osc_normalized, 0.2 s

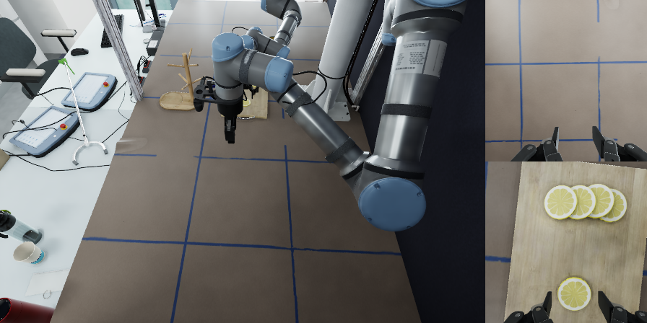R 406 30 49, 0 0 -100, -100 -8 0, 72. L 436 547 344, 0 0 -100, -2 -100 0, 56. Camera 379 1117 999, 2 -58 -82, -100 -4 0

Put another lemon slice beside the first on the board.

[0.012, -0.051, -0.002, 0.000, -0.001, 0.146, -0.65, 0.000, 0.000, 0.000, 0.000, 0.000, 0.000, -0.27]
